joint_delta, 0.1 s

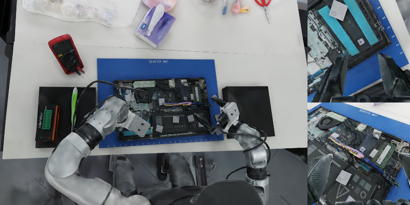R joints -9 -40 -8 -28 32 49 36, 294 -138 91, 65 61 -45, 65 -75 -8, 86. L joints -76 74 -77 -11 -16 8 -70, 239 138 67, -14 -22 -96, -86 51 1, 39. Camera 150 200 858, 20 -20 -96, -3 -98 19

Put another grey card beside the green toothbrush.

L479419491527534463474501
